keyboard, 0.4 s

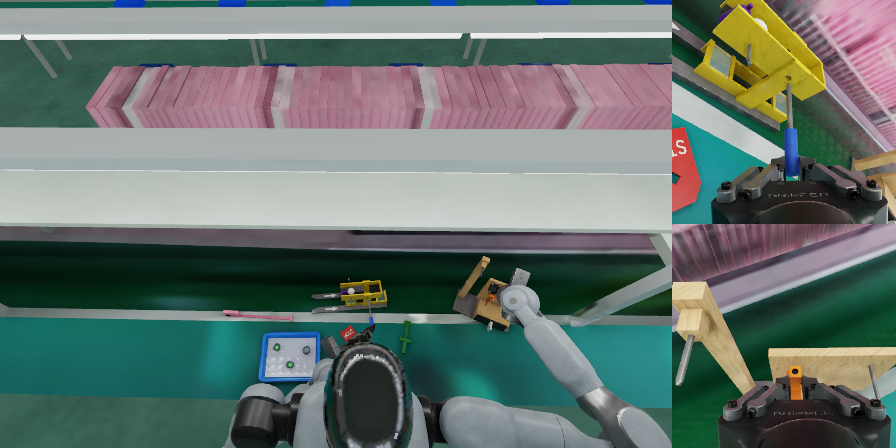R 559 1160 520, 24 83 50, 90 0 -43, 12. L 115 1282 427, 53 50 68, 65 -76 5, 14. Camera 1383, -1 82 57, 100 2 0

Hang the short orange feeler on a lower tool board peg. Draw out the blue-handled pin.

R> x12 L> x14
